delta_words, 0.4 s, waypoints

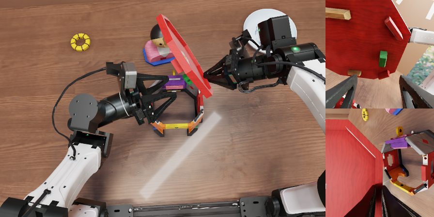R 106 643 310, -82 56 10, 54 82 -20, 10. L 1 570 247, 94 -11 33, 25 -46 -85, 59. Camera 850, -2 94 33, 100 2 0

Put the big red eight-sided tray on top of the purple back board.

R right 3 up 3 near 5 tipaway 7 ccw 1 tipright 15 close 10 L left 30 down 44 near 8 tipnear 19 ccw 1 tipright 4 open 1
